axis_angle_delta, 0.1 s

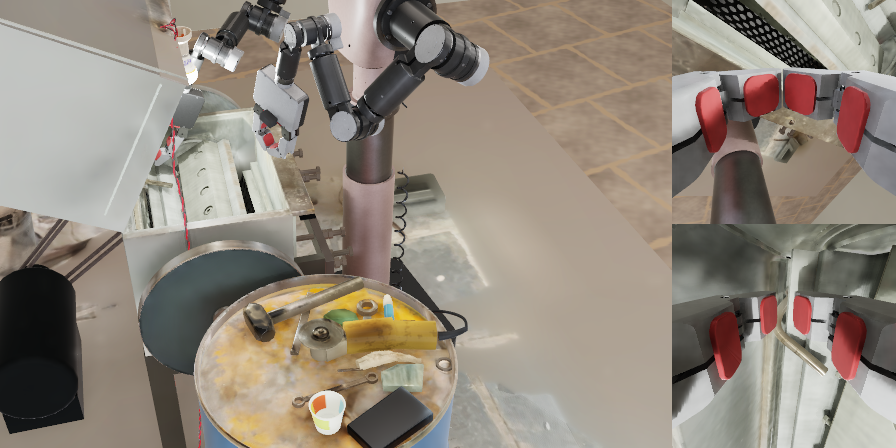R 590 -277 4, 42 -15 -89, -90 8 -44, 22. L 327 57 164, 5 -34 -94, 36 -87 34, 0. Base. Head -6 60. Camera 941 1857 1378, -32 -72 -61, -91 41 0

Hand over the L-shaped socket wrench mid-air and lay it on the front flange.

right position: -0.4 1.0 0.0; rotation: -0.47 -0.02 0.88 7.6; gripper: 2.6
left position: 0.0 0.0 0.0; rotation: -0.66 0.71 0.24 0.1
head: 0.1 0.0
